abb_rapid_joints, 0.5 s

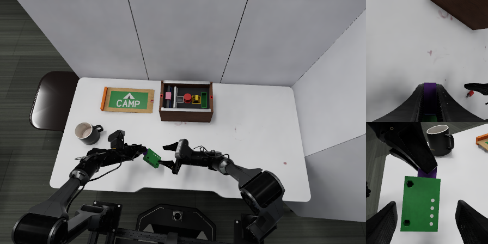R joints 40 112 -46 -58 -52 42, 243 75 146, 10 95 -30, 95 -18 -24, 60. L joints -4 76 -29 -67 36 28, 260 167 142, 39 -57 -72, 20 -72 67, 12. Camera 52 -18 996, 37 3 -93, 7 -100 0
T_ROB_R: MoveAbsJ [40.0,111.9,-46.4,-58.4,-52.1,41.6], vmax, fine, tool0;
T_ROB_R: g_MoveTo 59.6;
T_ROB_L: MoveAbsJ [-4.4,75.9,-29.3,-66.9,35.7,28.0], vmax, fine, tool0;
T_ROB_L: g_MoveTo 11.6;

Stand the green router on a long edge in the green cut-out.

T_ROB_R: MoveAbsJ [45.4,101.1,-46.3,-28.0,-20.1,3.4], vmax, fine, tool0;
T_ROB_R: g_MoveTo 44.4;
T_ROB_L: MoveAbsJ [-6.0,102.3,-63.3,-41.3,49.0,-28.2], vmax, fine, tool0;
T_ROB_L: g_MoveTo 0.0;
